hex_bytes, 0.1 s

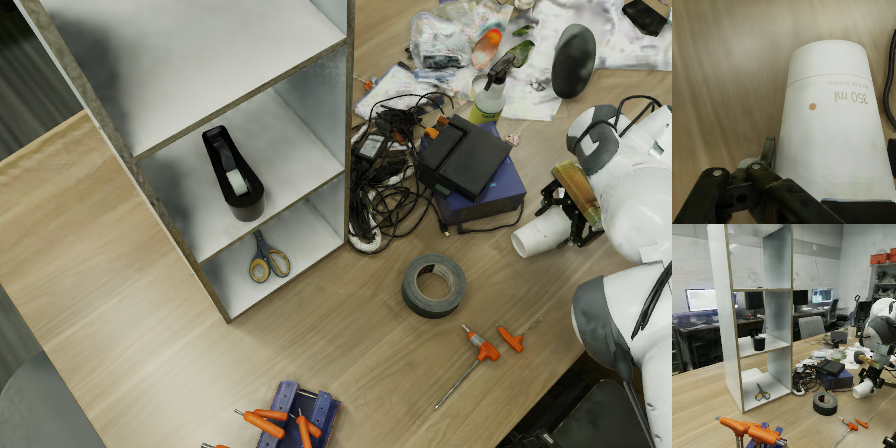R 446 1072 519, -39 90 -18, -40 1 92, 81. Camera 1115, -1 89 45, 100 1 0

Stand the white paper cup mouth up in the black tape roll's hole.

8047FB804800800800142
